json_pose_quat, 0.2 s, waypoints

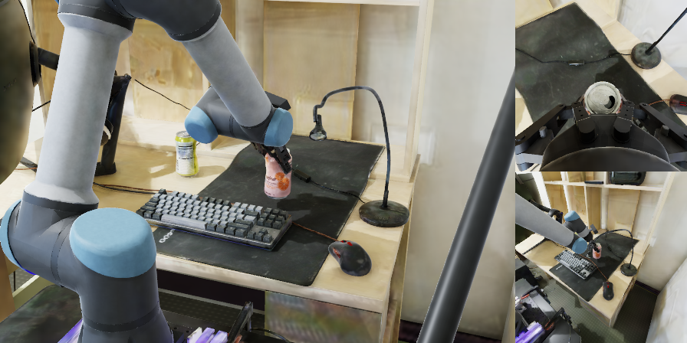R 630 -38 120, 40 -29 -87, -59 -81 0, 61. Camera -620 -460 660, 86 33 -39, 36 -93 0
{"arm": {"position": [0.630, -0.038, 0.120], "rotation": [0.079, 0.920, -0.298, 0.242], "gripper": 0.061}}

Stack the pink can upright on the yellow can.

{"arm": {"position": [0.631, -0.038, 0.133], "rotation": [0.078, 0.919, -0.299, 0.246], "gripper": 0.021}}
